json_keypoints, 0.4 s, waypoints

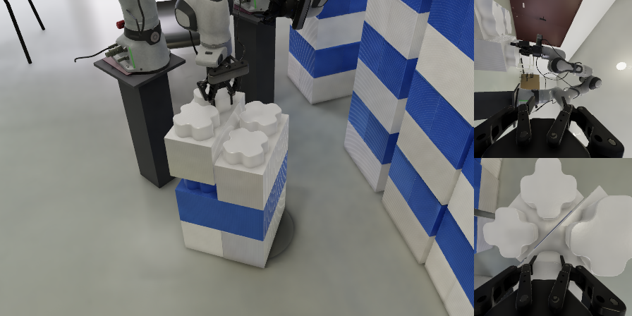R 346 -295 538, 2 0 -100, -36 -93 -1, 55. L 178 74 682, -3 -95 32, 8 32 95, 64. Camera 1208 -1091 1353, -53 52 -67, 72 69 -4
{"right": {"points": [343.0, -295.3, 657.9, 358.9, -260.5, 538.2, 332.3, -330.3, 537.7]}, "left": {"points": [181.7, 187.9, 643.5, 181.6, 87.4, 721.3, 174.8, 61.0, 642.2]}}

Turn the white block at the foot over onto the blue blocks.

{"right": {"points": [341.4, -292.3, 654.0, 350.2, -276.5, 534.1, 337.9, -308.8, 534.0]}, "left": {"points": [181.9, 187.9, 643.7, 181.7, 87.5, 721.7, 175.0, 60.9, 642.0]}}
